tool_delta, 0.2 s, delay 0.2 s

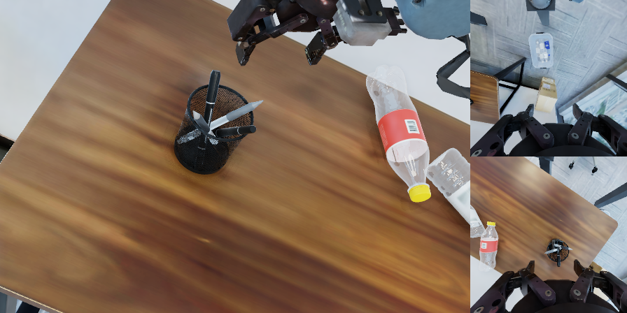R 216 487 493, -2 100 8, -96 0 -28, 88. L -454 438 197, 0 88 48, -100 1 -3, 88. Camera 706, 27 79 55, 95 -32 0

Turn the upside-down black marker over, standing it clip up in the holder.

R445535530500509495500
